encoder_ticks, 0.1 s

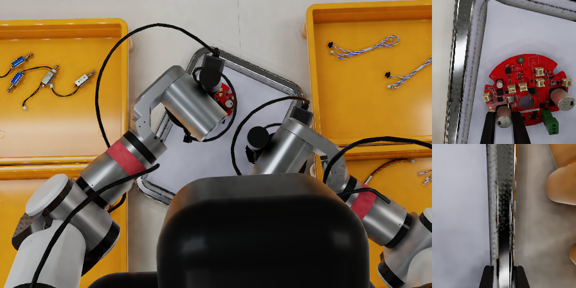R joints -38 -26 41 -102 -20 91 -8, 283 -122 29, 12 -7 -99, -47 -88 0, 19. L joints -56 17 -38 -72 24 81 58, 391 32 40, 33 -9 -94, -26 -96 0, 15. Camera 141 9 1105, 16 -1 -99, -4 -100 0
1621,1749,2516,885,1821,3080,1955,19,1410,2241,1611,1230,2318,2965,2710,15

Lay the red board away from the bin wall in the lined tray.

1621,1749,2516,885,1821,3080,1955,0,1407,2243,1605,1233,2321,2962,2708,0
